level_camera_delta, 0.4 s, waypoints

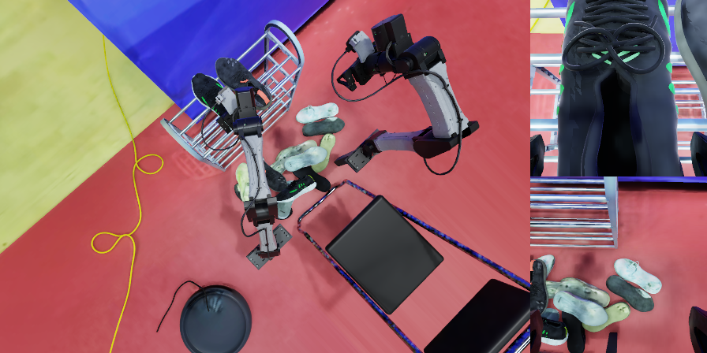R 284 729 402, -35 88 33, 69 1 72, 98. L -132 844 303, -47 76 45, 71 2 71, 97. Camera 1432, 0 100 6, 100 0 0

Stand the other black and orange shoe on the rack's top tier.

R448568462500502497500 L514445452502499499501
